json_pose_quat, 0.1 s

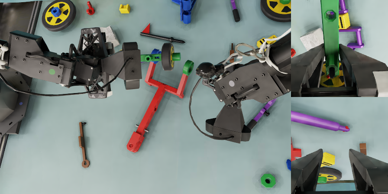R 58 -231 52, 50 -15 -85, 23 97 -4, 32. L 76 81 127, 56 1 -83, -83 0 -56, 16. Camera -244 -205 707, 34 29 -89, 10 -96 -27
{"right": {"position": [0.058, -0.231, 0.052], "rotation": [0.268, 0.106, 0.956, -0.050], "gripper": 0.032}, "left": {"position": [0.076, 0.081, 0.127], "rotation": [0.211, -0.677, 0.674, -0.206], "gripper": 0.016}}

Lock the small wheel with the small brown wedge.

{"right": {"position": [0.068, -0.212, 0.055], "rotation": [0.341, 0.046, 0.939, -0.023], "gripper": 0.031}, "left": {"gripper": 0.000}}
